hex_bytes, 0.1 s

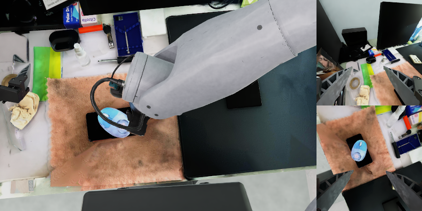R -36 739 179, -14 98 12, 28 -8 96, 82. L -308 665 245, 17 61 77, 98 -1 -21, 83. Camera 859, 0 97 24, 100 0 0

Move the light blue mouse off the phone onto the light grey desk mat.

8867758817FE813931019800800800800800800000
